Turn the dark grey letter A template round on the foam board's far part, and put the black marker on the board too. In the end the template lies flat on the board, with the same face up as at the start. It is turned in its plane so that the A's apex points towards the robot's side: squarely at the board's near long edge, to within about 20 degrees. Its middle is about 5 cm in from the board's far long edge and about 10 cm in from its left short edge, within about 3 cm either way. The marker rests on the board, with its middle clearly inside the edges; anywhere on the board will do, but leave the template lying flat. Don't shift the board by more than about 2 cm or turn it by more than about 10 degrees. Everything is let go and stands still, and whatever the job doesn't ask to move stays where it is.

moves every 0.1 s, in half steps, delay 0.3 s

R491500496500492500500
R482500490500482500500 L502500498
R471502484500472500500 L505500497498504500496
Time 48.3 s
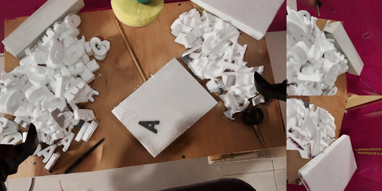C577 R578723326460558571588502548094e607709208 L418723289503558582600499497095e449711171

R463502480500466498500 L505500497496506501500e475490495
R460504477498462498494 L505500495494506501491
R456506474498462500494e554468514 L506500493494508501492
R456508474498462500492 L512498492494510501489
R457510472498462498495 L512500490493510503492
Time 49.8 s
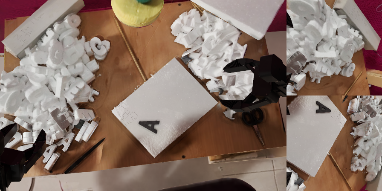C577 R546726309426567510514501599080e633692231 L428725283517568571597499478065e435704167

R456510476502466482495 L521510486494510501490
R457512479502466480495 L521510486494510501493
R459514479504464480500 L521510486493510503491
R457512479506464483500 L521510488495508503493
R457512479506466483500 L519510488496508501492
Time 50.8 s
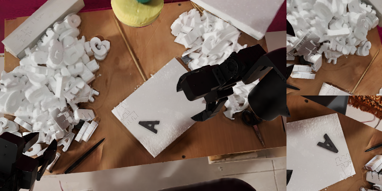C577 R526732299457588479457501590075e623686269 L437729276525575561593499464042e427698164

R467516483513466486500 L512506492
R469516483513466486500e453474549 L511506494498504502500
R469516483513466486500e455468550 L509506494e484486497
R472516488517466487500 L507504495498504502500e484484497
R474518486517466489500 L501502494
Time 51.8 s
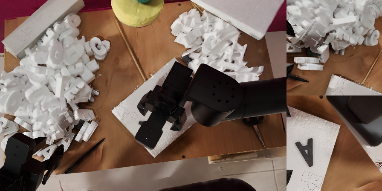C577 R509740290493599487411500547075e598681290 L440731273527579555590499457040e422694164

R493508496507486495500 Le486486499
R493508496507486497500e482476517 L494500499
R491508496509484498500e482472519
R494506499509484496500 L500502500
R493508496507486497500
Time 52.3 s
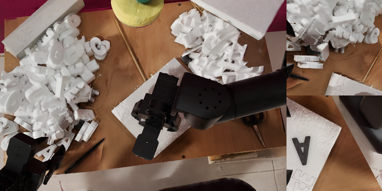C577 R506742289498600494406500533075e593676294 L441732273527579554590499456040e420692164

R496504499504494499500 Le490492500
Re497490505 Le490492500
Re499490504 L496500499
hold
hold
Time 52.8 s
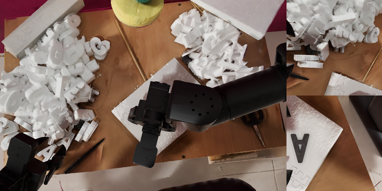C577 R505743288500600500403500523075e590673297 L442732273527579554590499456040e420691163

hold
hold
hold
hold
R495512503
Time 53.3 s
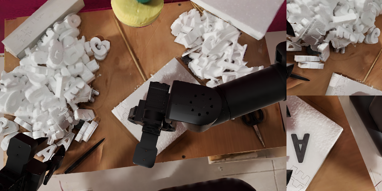C577 R505743288500600500403500523075e589671297 L441732273527580554590499456040e419691163

R491524504
R491542504500502500500
R493554505
R498536502
R500530500
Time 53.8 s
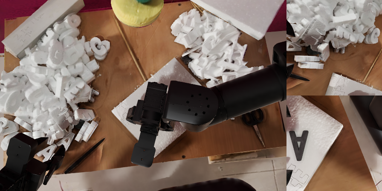C577 R503746289499600500403499524075e588672297 L441732273527580554590499456040e419691163

R498534502
R502532498
R502520498
R502516500
R502510500500502500460
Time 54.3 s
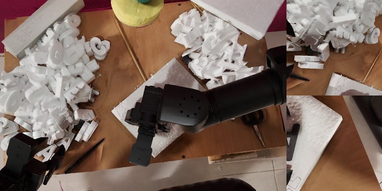C577 R502756289499600500403499524075e586676296 L441732273527579554590499456040e419691163

R500504500500502498460
R500500500500500500460
R502502500500500500460
R504502501500500500460
R504502501498500498460
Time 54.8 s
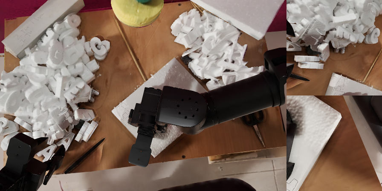C577 R502758289499600500403499525057e585677295 L441732273527579554590499456040e419691163

R502496500
R502488500
R500476500
R498468502
R497478503
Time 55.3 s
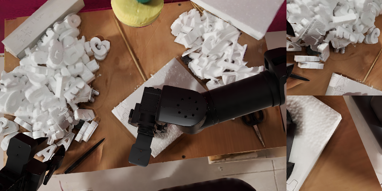C577 R502758289500600500403500525057e585677295 L441732273527579554590499456040e419691163

R497490503
R500496502
R500496502
hold
hold
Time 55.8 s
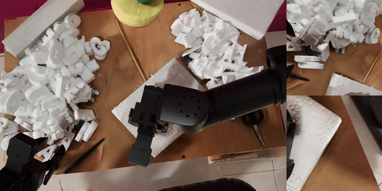C577 R502754289501600500403501525057e586675296 L441732273527579554590499456040e419691163

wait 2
R500500500500474500490
R500500500500450500490
R503502507502428500490
R503502507502410500490
R502500509502406500490
R500500510502408498490
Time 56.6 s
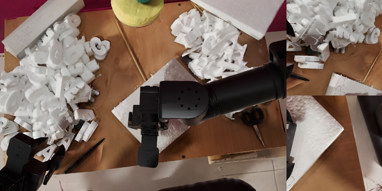C577 R502753288500600499400500498057e585672298 L441732273527579554590499456040e419691163

R502502509502408498490e439474509
R500502508502406498490e438482503
R499500506500408498490
R497496503500408500490
R499498504500408500490
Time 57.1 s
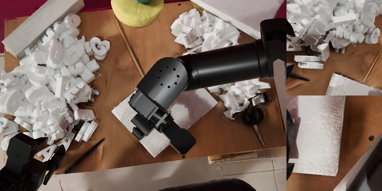C577 R502753289499600500432500426057e576662302 L441732273527579554590499456040e419691163

R496496499500408498490
R496496511500430500490
R498496528500448500490e490440508
R503496546502458498490e492426509
R508498557505462497490
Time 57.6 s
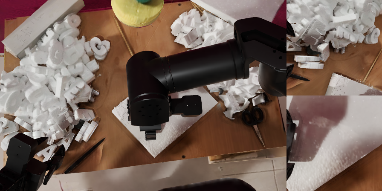C577 R502754290499600500515500401057e562658301 L441732273527579554590499456040e419691163

R508504551501462496490
R507508553501462496490
R507518544502466498490
R507526536502468498490e508506502
R507524516500482498490e508520502
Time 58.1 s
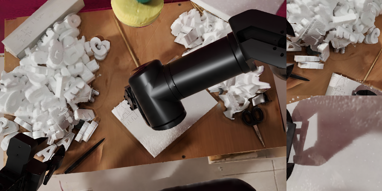C577 R501754302499600499552500415057e561645303 L441732273527579554590499456040e419691163

R508520502
R502510498498500498517
R502504500500500498517
R502500500500500500514e512518501
R502498500500500500506e516520501
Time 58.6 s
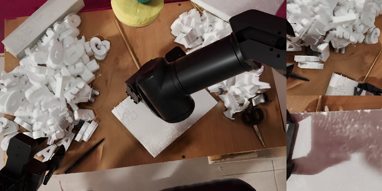C577 R501758307500600500566500425058e562644303 L441732273527579554590499456040e419691163

R501486496
R499472496
R500454500
R502446500
R500466502e512488502
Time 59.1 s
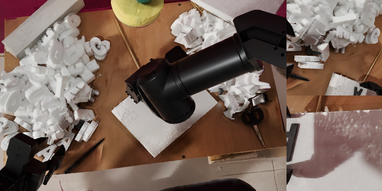C577 R501756307500600500566500425073e564646303 L441732273527579554590499456040e419691163

R500490502e506504501
R503502497
hold
hold
hold
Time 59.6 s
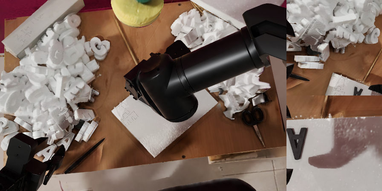C577 R501748308500600500566500425073e567641303 L441732273527579554590499456040e419691164

R512488502 L505502497495506503500
R522474503 L509504494491510504500
R533456507 L520512492488514508500
R540446506 L527518489486518509500
R537450510 L526516491486518507500e455478548
R537450508 L522522492488516508500e457476550
R542448507 L521530490487516512500
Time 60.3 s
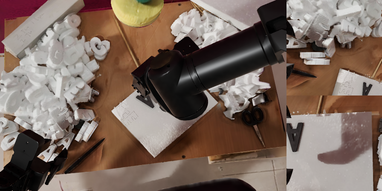C577 R507742308500600500566500425073e572637304 L444734271527585546586500450040e413689169

R540452506 L523530489486516509500
R542452507 L522530492488516510500
R543450507 L518534492490516510500
R539454508 L520532492488516508500e476484554
R522476505 L511518496493508505500e481484539
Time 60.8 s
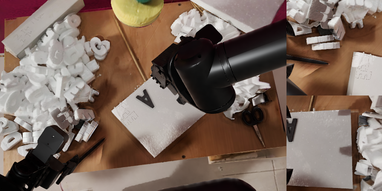C577 R517729310500600500566500425073e585627302 L449741268525592531578500437040e404685182

R518480504 L502512502496506507500
R522476503 L504518499494508507500
R521474507 L507518497495510505500
R518482504 L505516497495508505500
R514486503 L505512497495506505500
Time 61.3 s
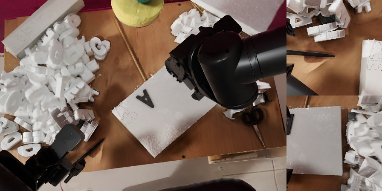C577 R525720311500600500566500425073e594621298 L453747267522595522572500430040e400682193

R512488502 L504510499
R508492502 L500506502
R506494501
R508492502 Le490480510
R510490502 Le487476512
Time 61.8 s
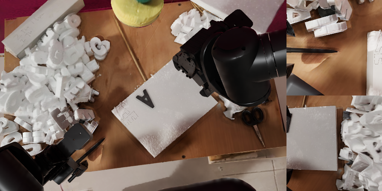C577 R529716312500600500566500425073e599618296 L454750266519597518568500427040e399681198

R510492502 L496500501
R506494501
hold
Le492482509
Le492482509
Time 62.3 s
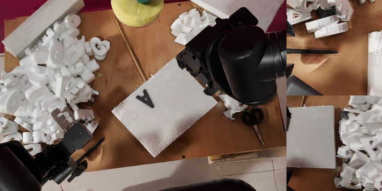C577 R531714312500600500566500425073e601617295 L453751266519597517568500427040e397678199

L496500501
hold
hold
L507508506500500500492
L512516511500500500492
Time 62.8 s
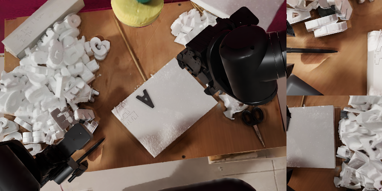C577 R531714312500600500566500425073e601617295 L454751266519597518568500426040e397677200

L518532512500502500494
L516546512e506508522
L516548503e501500516
L504544501
L498530500
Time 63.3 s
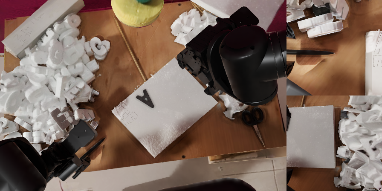C577 R531714312500600500566500425073e601617295 L456755269519596518567501426033e398680202

L501518496
L502508498500500500467
L502504498500500500467
L498500498498498500477
L499500496498498500493
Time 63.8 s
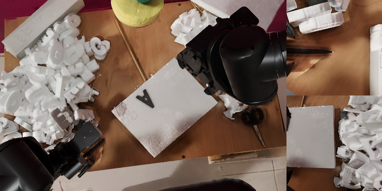C577 R531714312500600500566500425073e601617295 L457763269519597518567500426028e398681204

L498500498500500500493e497492505
L500500498500500500493e497492505
L498484498
L498468500
L499444506
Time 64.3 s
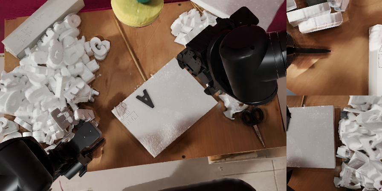C577 R531714312500600500566500425073e601617295 L457763269519596518567500426008e398680204

L499432506
L500456510e491478514
L500484510e492480510
L496498501
hold
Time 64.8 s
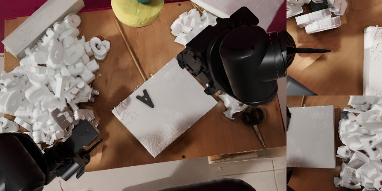C577 R531714312500600500566500425073e601617295 L457752268520597517568499426008e397678205

hold
hold
hold
hold
L515498505500510500493
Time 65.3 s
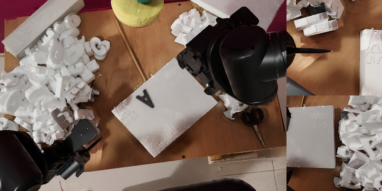C577 R531714312500600500566500425073e601617295 L457751269519597518568500426008e397676207

L532496513500518500493
L553492521500526500493
L562492525500530500493e514502577
L566490528502530500493e516492581
L559492529502528500493
L560494527500526500493
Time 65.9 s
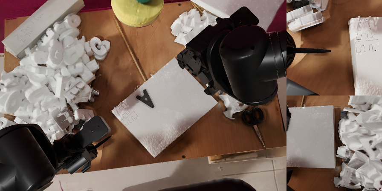C577 R531714312500600500566500425073e601617295 L464751272521597514557499418008e399678215

L560496527500526500493
L560496527500526500493
L560496527502526500493
L560498527502526500493e533464576
L560500527500528502493e537458575
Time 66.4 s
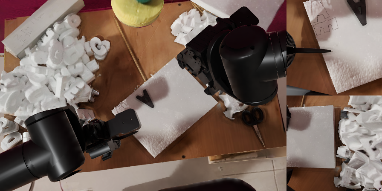C577 R531714312500600500566500425073e601617295 L481749278525597508535499406008e405677234

L555502532502528502493
L557506529502530502493
L556512524500534502493
L556512526500536500493
L541520521502526502493
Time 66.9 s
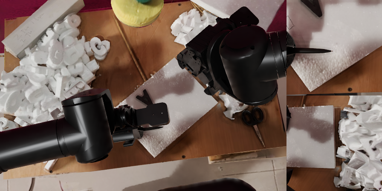C577 R531714312500600500566500425073e601617295 L497749285526596502510500401008e414669252

L531526517502516502493
L519522506500506502493
L505514503
L502508500500500500527
L502502498500502500527
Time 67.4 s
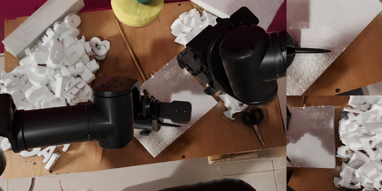C577 R531714312500600500566500425073e601617295 L509754290526597497487500401008e424665262

L502498498500502500521
L502496498500500500508
L502482500
L504470499
L504452501
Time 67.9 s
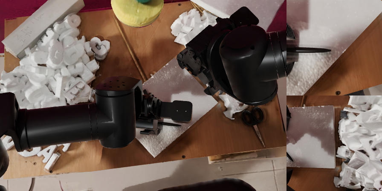C577 R531714312500600500566500425073e601617295 L509755291525597497487500401032e425665263

L502444500
L483434494
L463428482
L441430471
L426436462
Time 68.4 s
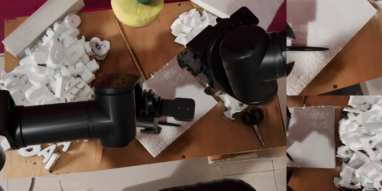C577 R531714312500600500566500425073e601617295 L508745290525597496487500401033e423660262

L434452465
L454464474e455482454
L466474478e467492462
L473480484
L480484488
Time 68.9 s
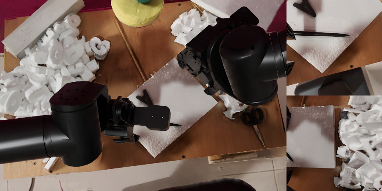C577 R531714312500600500566500425073e601617295 L493730282525597497488500401033e408651252

L489490494
L482484488
L469476481
L478484489
L495496497
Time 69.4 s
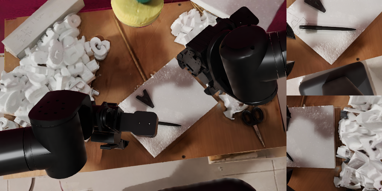C577 R531714312500600500566500425073e601617295 L487726279526597497487500401033e403648245

hold
hold
hold
hold
hold
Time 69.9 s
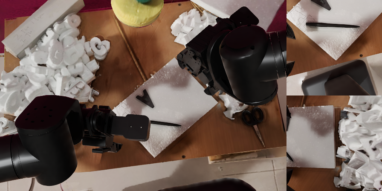C577 R531714312500600500566500425073e601617295 L483724277526597497488500401033e400646241

hold
hold
hold
hold
hold
